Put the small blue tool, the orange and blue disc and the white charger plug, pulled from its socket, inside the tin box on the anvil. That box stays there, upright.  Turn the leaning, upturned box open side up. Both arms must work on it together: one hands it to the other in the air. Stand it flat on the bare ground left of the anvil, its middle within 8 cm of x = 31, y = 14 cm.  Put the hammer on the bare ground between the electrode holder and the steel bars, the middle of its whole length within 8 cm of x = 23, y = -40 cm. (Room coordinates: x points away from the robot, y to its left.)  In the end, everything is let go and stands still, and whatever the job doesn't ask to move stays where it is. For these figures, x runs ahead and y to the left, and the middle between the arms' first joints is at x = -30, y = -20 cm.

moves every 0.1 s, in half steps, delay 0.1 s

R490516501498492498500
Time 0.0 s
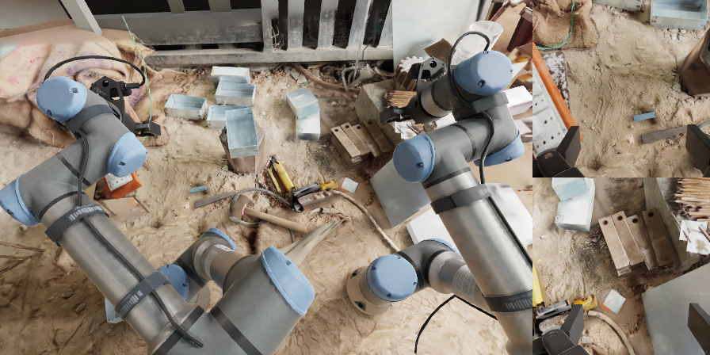C559 R593650384497589546600501504088 L410651374497588547600500508088

R466558504492476494500
R438608504487454487500
R422638499485440485500
R428634492487440485500
R449596489491456489500
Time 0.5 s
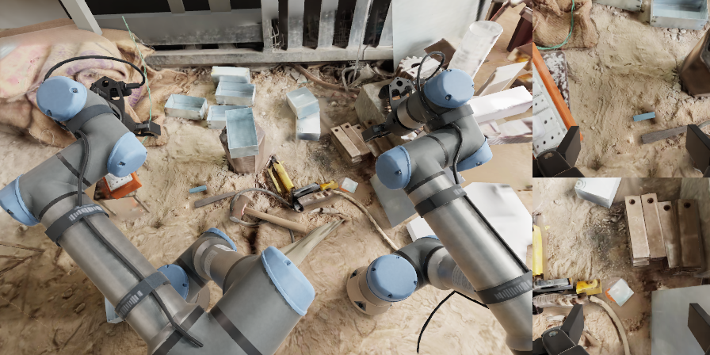C559 R581672384491593537593495536088 L410651374497588547600500508088

R476548493494478494500
R492512498498494500500
hold
hold
hold
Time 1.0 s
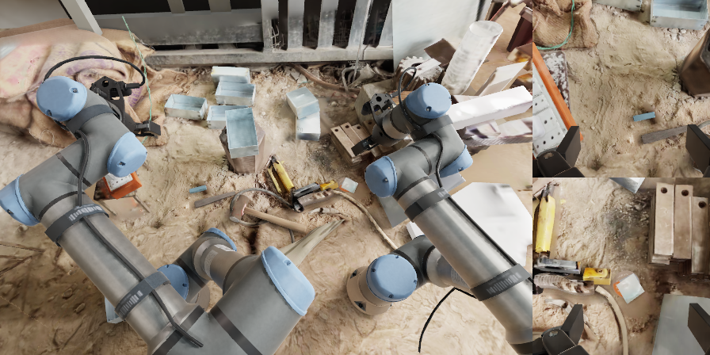C559 R578678383489594533589494545088 L410651374497588547600500508088

hold
R500504504500498498500
R498514508498492496500
R497530514496484492500
R493548520493476488500
R493564524491468485500
R492578528489460483500
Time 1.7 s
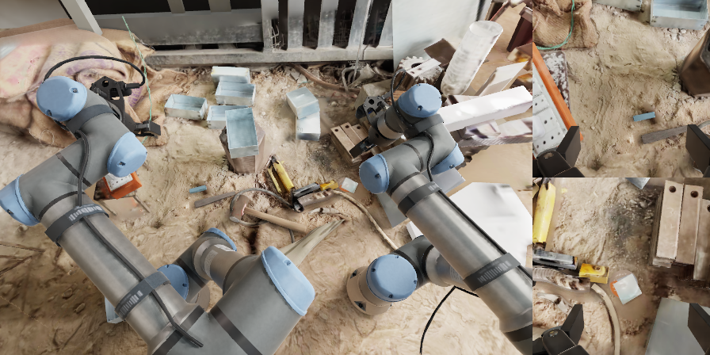C559 R577685386492595529582490557088 L410651374497588547600500508088

R494590528489454481500
R496598526487450481500
R499606522485448481500
R501610518485446483500
R501612512483446485500
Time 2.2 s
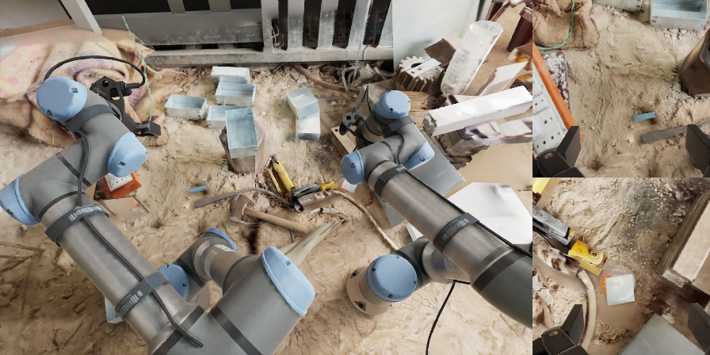C559 R576708391497599516552488585088 L410651374497588547600500508088

R506610506483446487500
R508608500483448489500
R508602496484450493500
R508592493484454495500
R509580491486460495500
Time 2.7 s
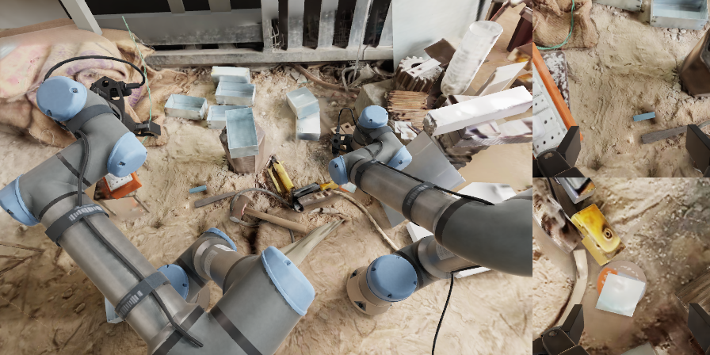C559 R577731392500600503513497599088 L410651374497588547600500508088

R509566491488466495500
R508550493492476498500
R506530494494486500500
R502514496498494500500
hold
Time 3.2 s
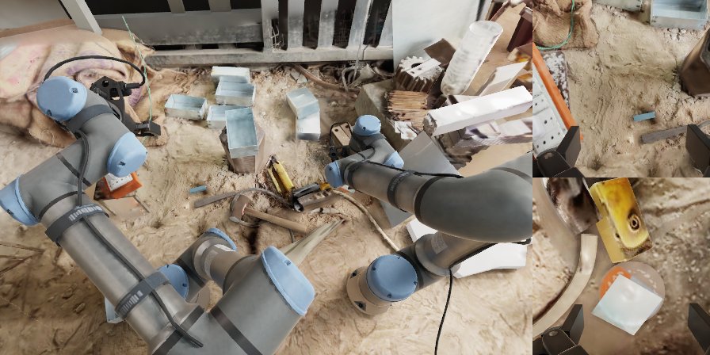C559 R579741390502600497496503600088 L410651374497588547600500508088

hold
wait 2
R500506500500502500492
R500512500500502500492
R500512498500502500493
R500512498
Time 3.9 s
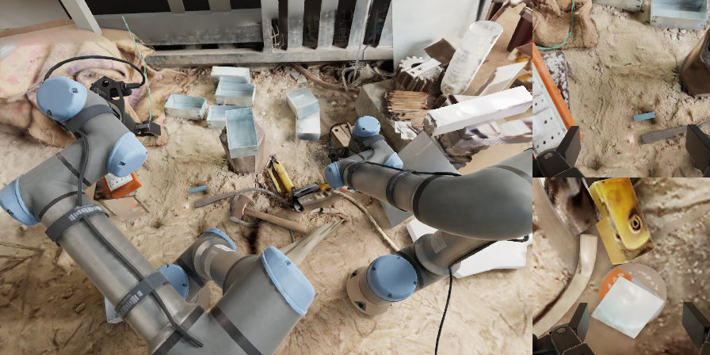C559 R579743390502600497496503600080 L410651374497588547600500508088

R500514498
R500514500500502500500
R500512500
R500512500
R500512500
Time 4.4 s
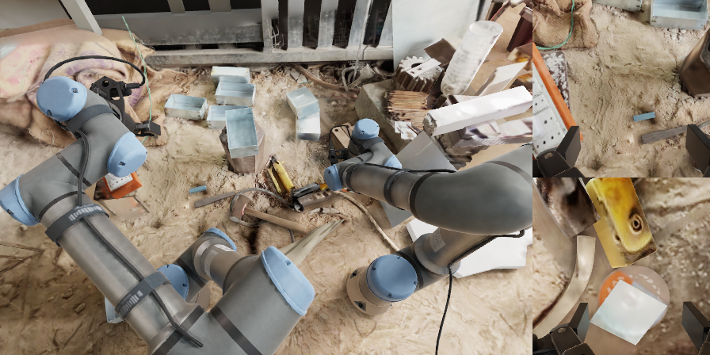C559 R579746390502600497497503600080 L410651374497588547600500508088

R500512500
R500510500
R500510498
R500508500
R500508500
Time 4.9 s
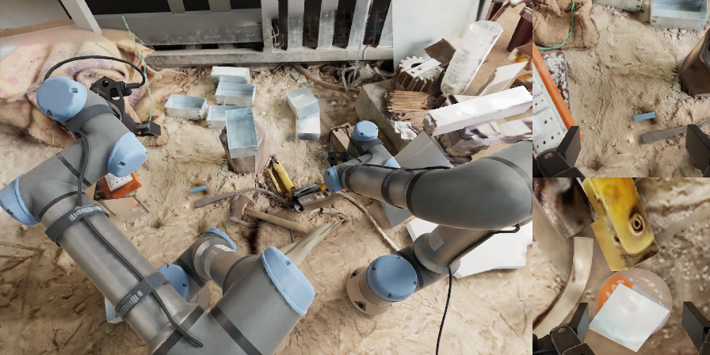C559 R579748390502600497497503600080 L410651374497588547600500508088

R500506500
R500506500
R500504500
R500506500
R500506500
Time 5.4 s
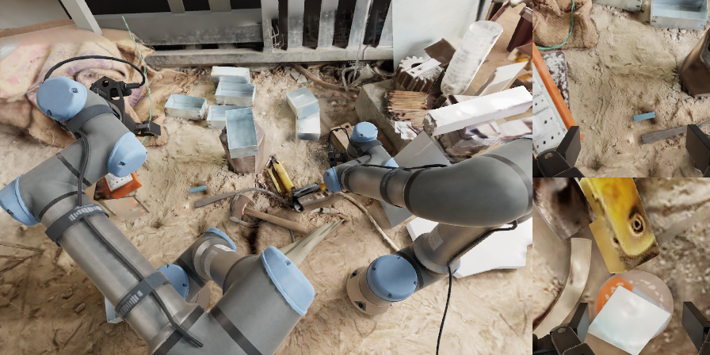C559 R579749390502600497497503600080 L410651374497588547600500508088

R500508500
R500506500
R500506500
R500506500
R500506500
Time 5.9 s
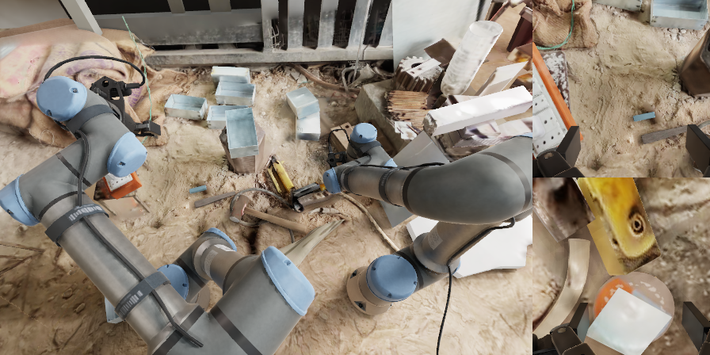C559 R579750390502600497497503600080 L410651374497588547600500508088

R500506498
R500504498
hold
hold
hold
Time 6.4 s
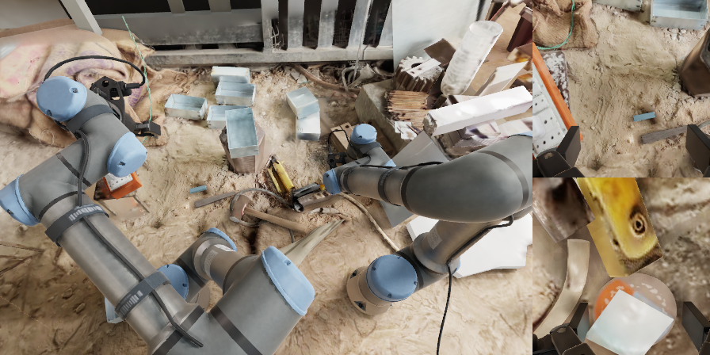C559 R579751390502600497497503600080 L410651374497588547600500508088

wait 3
R500500500500500500485
R500500500500500500485
R500500500500500500486
hold
R502498500
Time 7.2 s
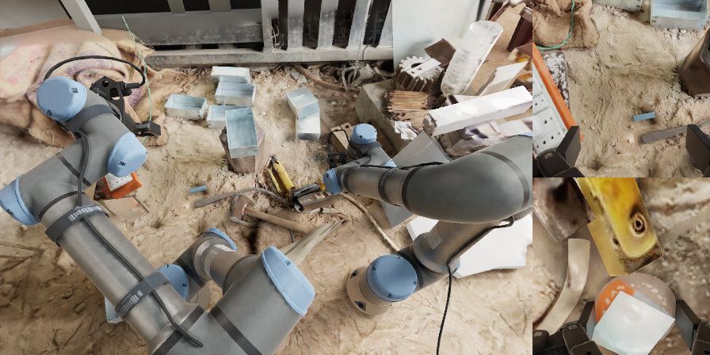C559 R579750390502600497497503600069 L410651374497588547600500508088

hold
R500500500
hold
hold
R500498500
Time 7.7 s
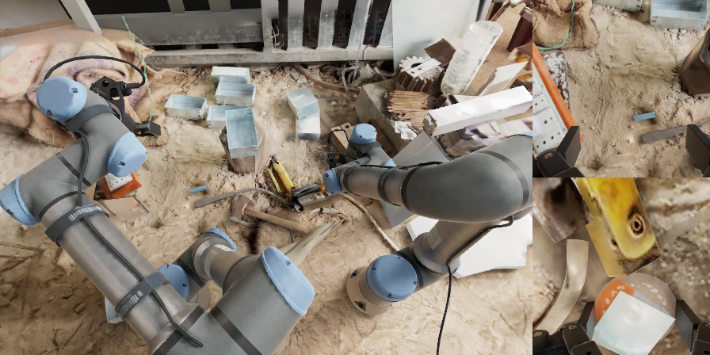C559 R579751390502600497497503600069 L410651374497588547600500508088

R500496500
hold
hold
hold
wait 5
R506498496498500496490
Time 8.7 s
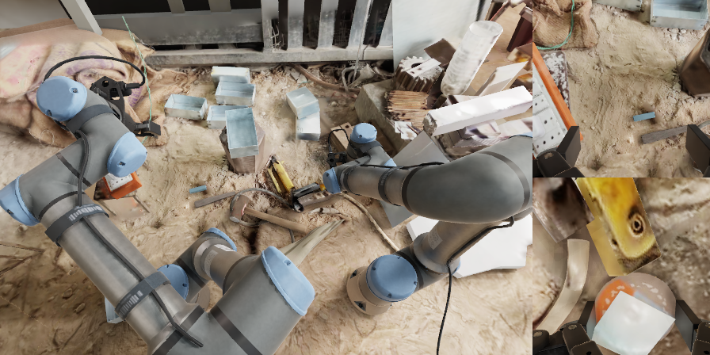C559 R579750390502600497497503600069 L410651374497588547600500508088

R510496495495500490490
R519496491495500488490
R521496489495500490490
R525498486496500494490
R525498486496500494490
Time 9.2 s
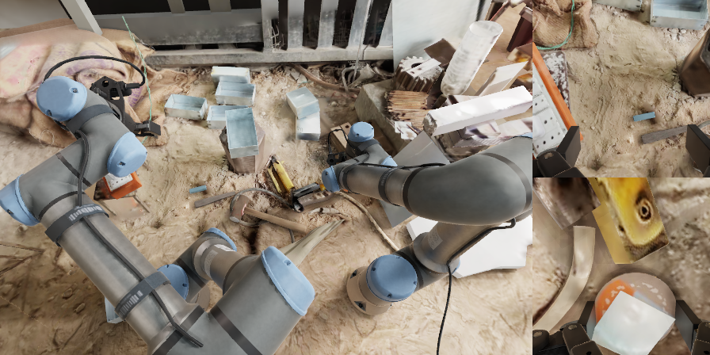C559 R582749388509599493497507600069 L410651374497588547600500508088

R525496487496500492490
R525498486495500492490
R525498486495500492490
R523496487496500494490
R525496487496500492490
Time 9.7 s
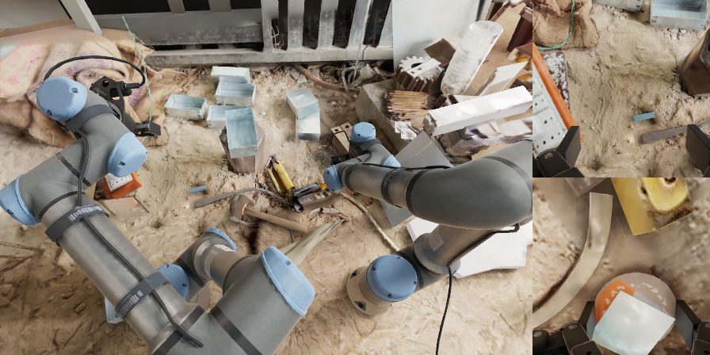C559 R588749385515598490498510599069 L410651374497588547600500508088

R525496487496500492490
R525498486496500492490
R525496487496500492490
R525498486496500492490
R525498486496500492490
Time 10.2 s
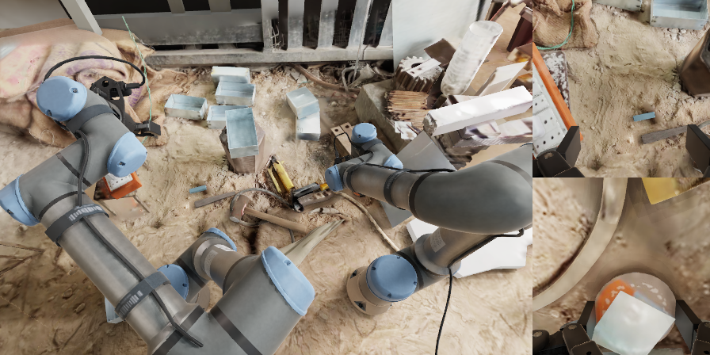C559 R593748382521597487498513599069 L410651374497588547600500508088

R525494487496500494490
R525492486494500494490
R517474491
R506456496
R490420501
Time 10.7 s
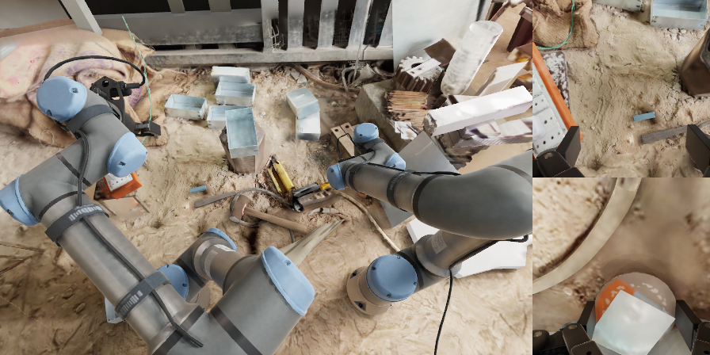C559 R597743380524596485499516599069 L410651374497588547600500508088

R480396501502500502490
R478378501509494513490
R486376499513490523490
R494376500516484531490
R496374504516484531490
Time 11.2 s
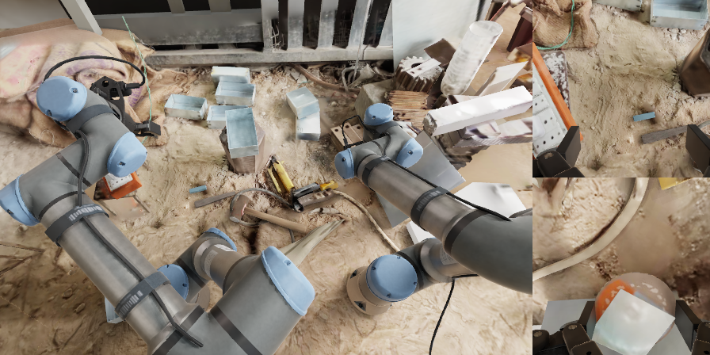C559 R594721380516598491493511599069 L410651374497588547600500508088

R500422502511490521490
R500466502505496508490
hold
hold
hold
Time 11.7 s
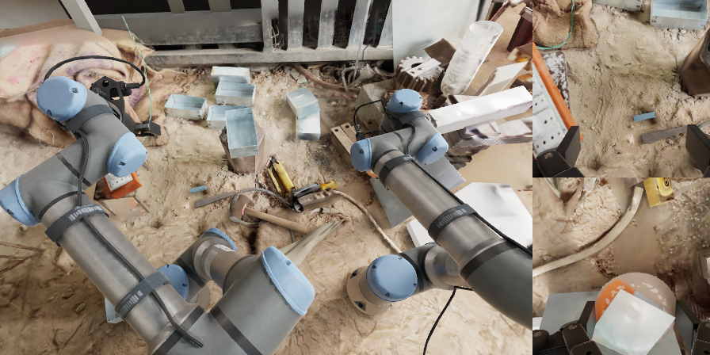C559 R594708380505600498487503599069 L410651374497588547600500508088

hold
R498512504
R493540514500504502490
R486578525500506502490
R482612531500510504490
R480630527500510502490
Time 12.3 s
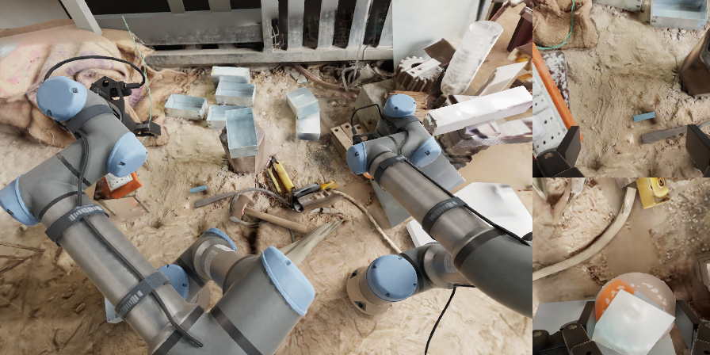C559 R592719384504600498490502599069 L410651374497588547600500508088

R483636517500510504490
R488624505498510502490
R492600500498508502490
R494566496
R496532498
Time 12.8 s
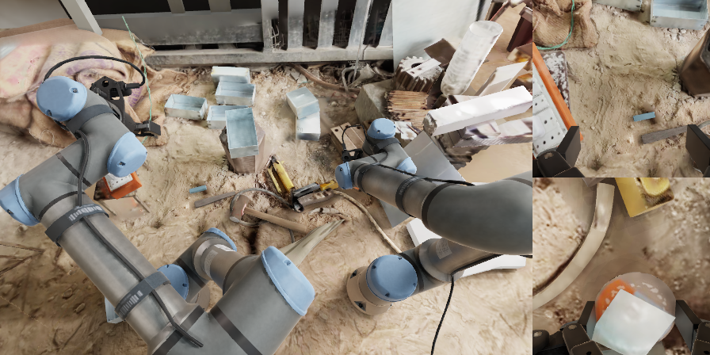C559 R589743386502600497497503600069 L410651374497588547600500508088

R498508498
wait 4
R500504500
R500508502
R500510502
R500512498
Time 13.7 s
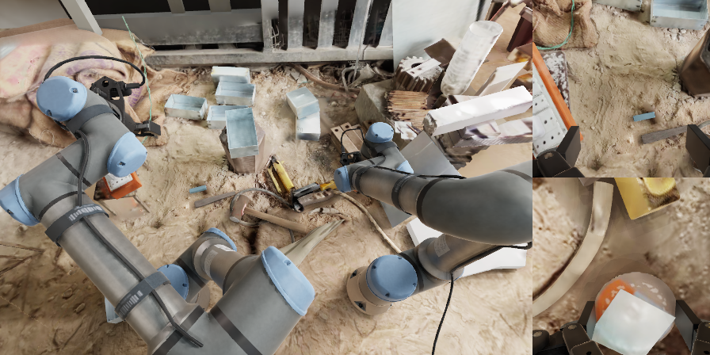C559 R589746386502600497497503600069 L410651374497588547600500508088

R500510498
R500510498
R500508498
R500508498
R500508498
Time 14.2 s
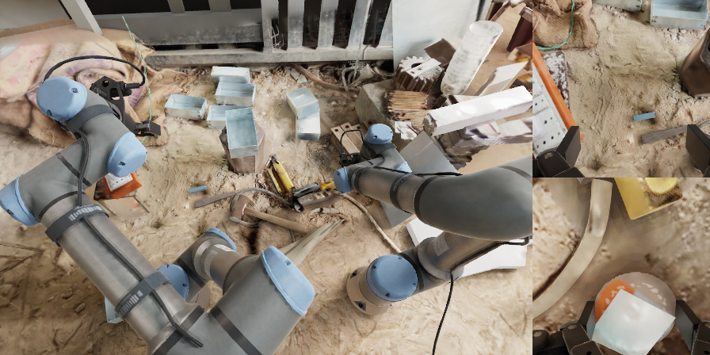C559 R589747386502600497497503600069 L410651374497588547600500508088

R500510498
R500510498
R500508498
R500508498
R500506498
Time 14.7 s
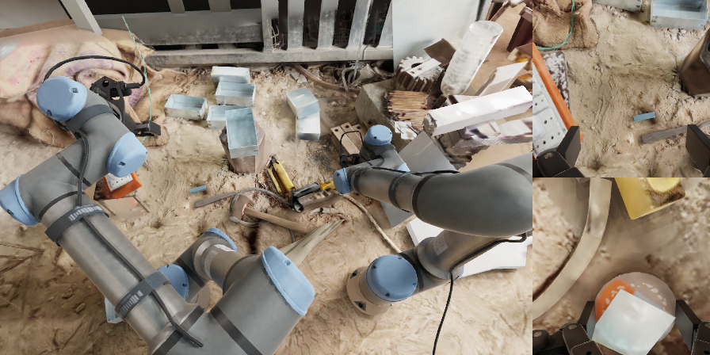C559 R589749386502600497497503600069 L410651374497588547600500508088

R500508498
R500508498
R500508498
R500506498
R500504498500500500514
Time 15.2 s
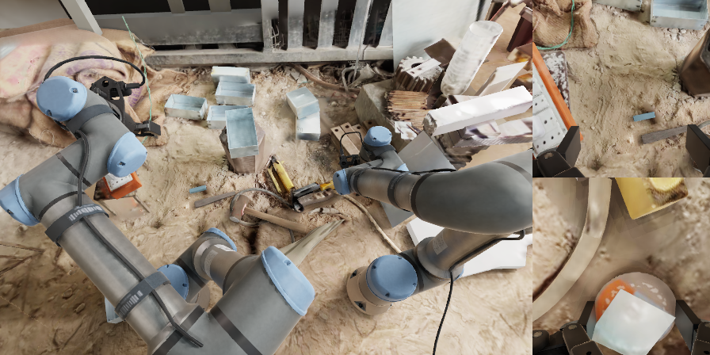C559 R589750386502600497497503600069 L410651374497588547600500508088

R500504498500500500510
R500502498500500500510
hold
hold
hold
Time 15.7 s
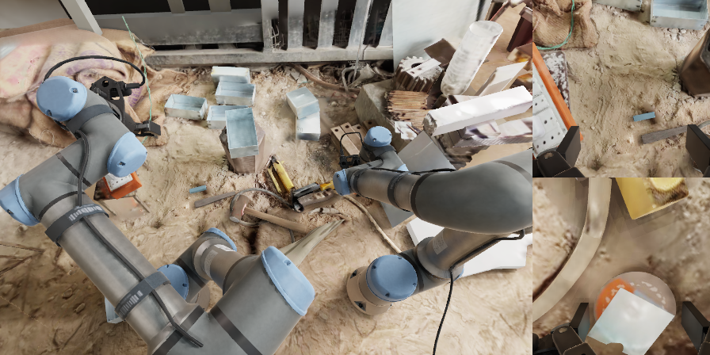C559 R589750386502600498497503600079 L410651374497588547600500508088

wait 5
R500500500500516500500
R500500500500530500500
R500500500500542500500
R502500502500542500500
R502500502502542500500
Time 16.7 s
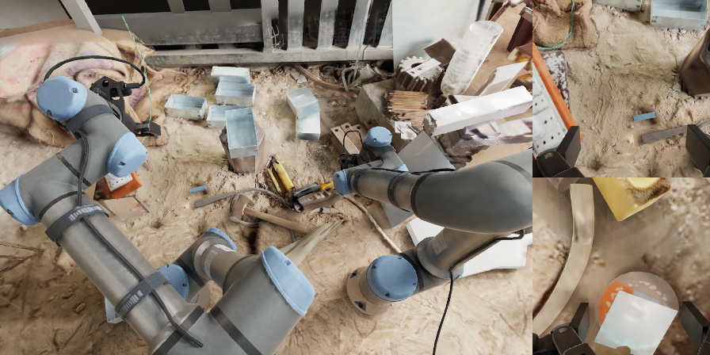C559 R589750386501600497518503598079 L410651374497588547600500508088

R502500502502542498500
R500500502502540498500
R500498502500540498500
R500498502500526500500
R500500502500512500500
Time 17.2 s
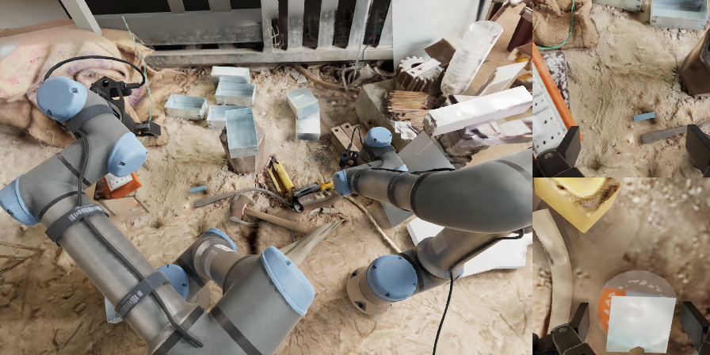C559 R589750386502600497547502588079 L410651374497588547600500508088

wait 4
R500500502
R500502502
R498504504
R498502502
hold
